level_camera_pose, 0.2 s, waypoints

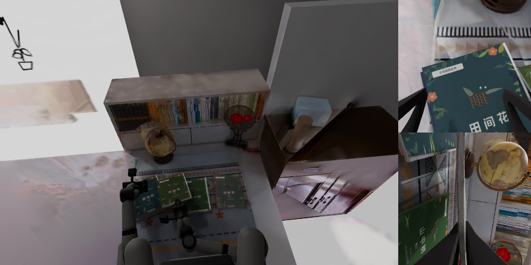R -146 1076 530, -30 31 90, -9 -95 30, 6. L -385 1088 639, -1 75 66, 100 -4 7, 90. Camera 1204, -2 71 70, 100 3 0
R463769382470531590491405530006 L404772410499575566600496507090

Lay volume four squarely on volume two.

R472770383472532591491405531000 L400775412492575566598495517089
